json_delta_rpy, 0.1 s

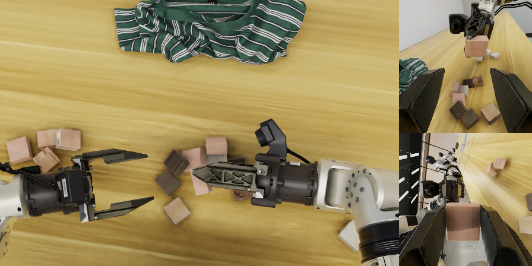R 255 1 153, 0 99 -13, 33 -12 -94, 30. L 236 76 149, 33 -94 -5, -93 -31 -21, 48. Camera 93 -19 774, 32 5 -95, 16 -99 0

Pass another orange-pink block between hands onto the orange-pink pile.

{"right": {"position": {"x": 0.3, "y": 0.7, "z": 1.5}, "rotation": {"roll": 0.9, "pitch": 0.6, "yaw": -0.1}, "grip": 0.00}, "left": {"position": {"x": -0.6, "y": -2.8, "z": 1.0}, "rotation": {"roll": -0.8, "pitch": -0.5, "yaw": -0.2}, "grip": 0.61}}
